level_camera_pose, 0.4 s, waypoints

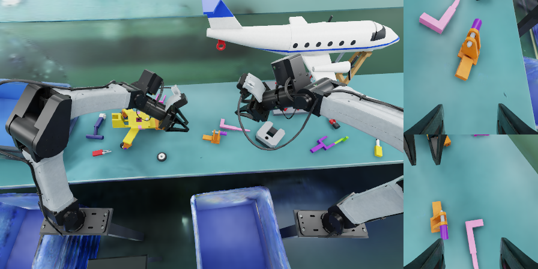R 123 542 410, -66 68 32, 36 -8 93, 47. L -65 638 401, 80 57 -17, 11 -43 -90, 45. Camera 714, -1 87 49, 100 1 0
R531635353434568532536492593047 L484660350580557483511457410045

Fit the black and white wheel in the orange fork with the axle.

R524652345424563514514495599047 L501665352582546465483461409044
